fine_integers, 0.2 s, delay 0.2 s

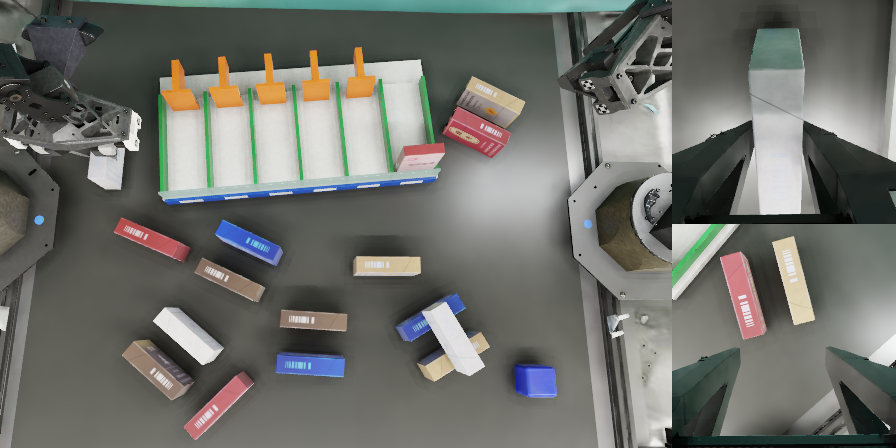R 154 -295 215, 29 33 -90, 75 -67 0, 44. L 95 307 52, 0 1 -100, 1 -100 -1, 19. Camera -137 -3 677, 21 -3 -98, 1 -100 4
15408,-29492,21512,-26376,-11799,-6130,4387,9495,30725,5173,-31346,-119,-21,1931

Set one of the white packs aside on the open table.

15402,-29494,21505,-26387,-11800,-6124,4308,9492,30763,4470,-31298,-110,27,748
